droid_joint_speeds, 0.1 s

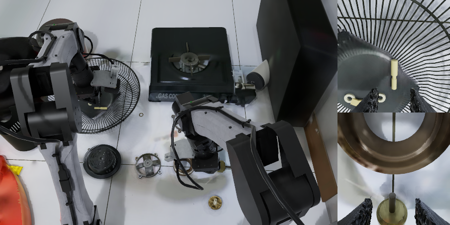R joints 29 99 59 -57 14 -65, 248 -90 30, 2 -27 -96, 100 7 0, 44. L joints 16 124 104 -71 10 99, 402 265 65, 2 -17 -99, -99 -10 0, 33. Camera -96 -17 779, 55 7 -83, 12 -99 0

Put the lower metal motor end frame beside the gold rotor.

[-0.12, 0.02, 0.63, -0.46, -0.20, 0.41, 0.48, 0.00, 0.00, 0.00, 0.00, 0.00, 0.00, 0.66]
